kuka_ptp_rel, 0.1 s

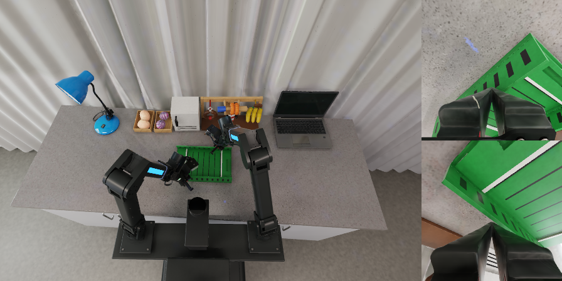R joints 17 130 80 -20 -11 -29, 441 -82 60, 25 27 -93, -74 67 0, 0. L joints -30 105 35 0 7 21, 258 76 59, 23 -29 -93, 79 61 0, 0. Camera -133 -39 1094, 50 0 -86, 0 -100 0

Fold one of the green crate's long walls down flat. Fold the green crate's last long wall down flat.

R: PTP_REL {A1 0.37, A2 -0.66, A3 -2.15, A4 1.54, A5 0.14, A6 0.38}
L: PTP_REL {A1 0.64, A2 1.65, A3 1.55, A4 0.02, A5 0.22, A6 0.60}
